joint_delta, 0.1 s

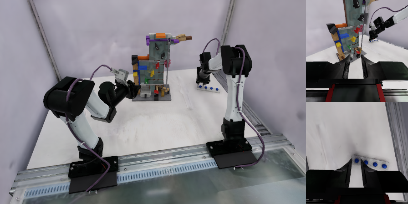R joints -3 115 72 -3 8 9, 494 -356 43, 68 -19 -71, -27 -96 0, 28. L joints -27 81 17 74 17 -3, 314 87 199, 71 -69 17, -70 -72 1, 36. Camera -472 137 727, 76 -14 -63, -17 -98 0

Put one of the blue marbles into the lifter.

R500506479531501499501 L500500500500500500501
